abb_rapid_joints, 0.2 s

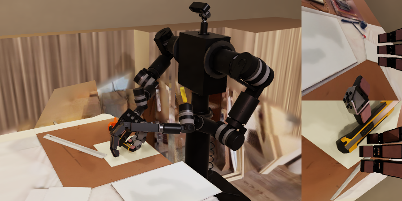R joints 149 -113 -141 -36 -44 -2 42, 641 144 39, 6 71 -70, 99 5 13, 24, tips -23 90 164, -30 133 161, -40 132 118, -39 151 93. L joints 59 92 77 88 132 31 74, 724 411 140, 47 -67 -58, -85 -53 -8, 76, tips -26 -97 159, -11 -174 183, -16 -199 159, -17 -215 129. Torso joints 69. Base. Camera 1204 1666 878, -41 -85 -34, -90 43 0
T_ROB_R: MoveAbsJ [149.0,-112.5,-141.0,-36.4,-44.3,-2.4,42.3], vmax, fine, tool0;
T_ROB_R: g_MoveTo 23.6;
T_ROB_R: Set_thumb [-23.1,90.5,164.2];
T_ROB_R: Set_index [-30.4,132.9,160.9];
T_ROB_R: Set_middle [-40.5,131.7,117.9];
T_ROB_R: Set_ring [-38.9,150.7,92.8];
T_ROB_L: MoveAbsJ [58.9,92.0,77.3,87.7,131.8,31.3,73.8], vmax, fine, tool0;
T_ROB_L: g_MoveTo 75.6;
T_ROB_L: Set_thumb [-25.7,-96.8,158.5];
T_ROB_L: Set_index [-10.8,-174.1,182.6];
T_ROB_L: Set_middle [-16.2,-198.9,159.5];
T_ROB_L: Set_ring [-17.1,-215.1,129.0];
Set_torso [69.0];
Set_base [0.0,0.0,0.0];

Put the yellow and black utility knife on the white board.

T_ROB_R: MoveAbsJ [147.5,-114.0,-132.3,-30.7,-45.1,-10.8,34.2], vmax, fine, tool0;
T_ROB_R: g_MoveTo 21.8;
T_ROB_R: Set_thumb [-23.2,90.6,163.8];
T_ROB_R: Set_middle [-40.5,131.4,117.6];
T_ROB_R: Set_ring [-39.0,150.0,92.3];
T_ROB_L: g_MoveTo 75.0;
T_ROB_L: Set_thumb [-25.2,-96.9,158.6];
T_ROB_L: Set_index [-10.8,-174.0,182.5];
T_ROB_L: Set_middle [-16.3,-198.7,159.3];
T_ROB_L: Set_ring [-16.5,-215.5,129.2];
